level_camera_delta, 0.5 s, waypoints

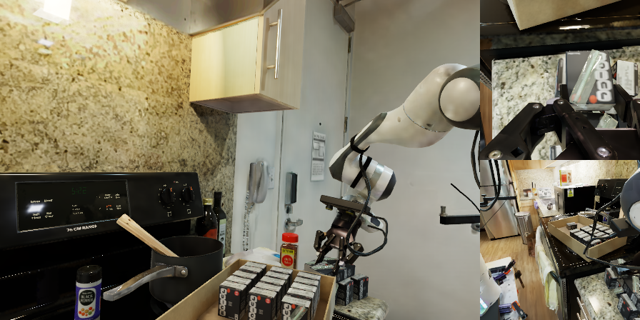R 254 284 807, -50 76 -41, -69 -7 72, 48. Camera 325, 0 0 100, 100 -5 0

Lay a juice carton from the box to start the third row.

R500504504500499499488
